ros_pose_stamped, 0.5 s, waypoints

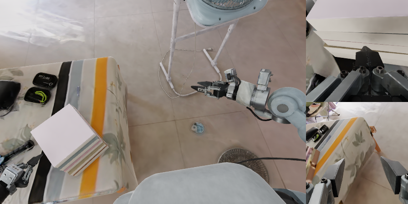R 430 -177 204, 57 69 -44, 52 -72 -46, 54. L 258 462 112, 73 -38 -57, -60 -75 -28, 0. Camera 105 47 788, 42 -6 -90, -14 -99 0
right_pose: {position: {x: 0.4299, y: -0.1770, z: 0.2038}, orientation: {x: -0.835, y: -0.144, z: -0.403, w: 0.346}}
right_gripper: {position: 0.0538}
left_pose: {position: {x: 0.2576, y: 0.4617, z: 0.1124}, orientation: {x: 0.811, y: -0.354, z: 0.464, w: 0.030}}
left_gripper: {position: 0.0000}

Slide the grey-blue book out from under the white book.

right_pose: {position: {x: 0.4318, y: -0.1639, z: 0.1990}, orientation: {x: -0.836, y: -0.146, z: -0.391, w: 0.355}}
right_gripper: {position: 0.0529}
left_pose: {position: {x: 0.2613, y: 0.4536, z: 0.1036}, orientation: {x: 0.808, y: -0.359, z: 0.466, w: 0.028}}
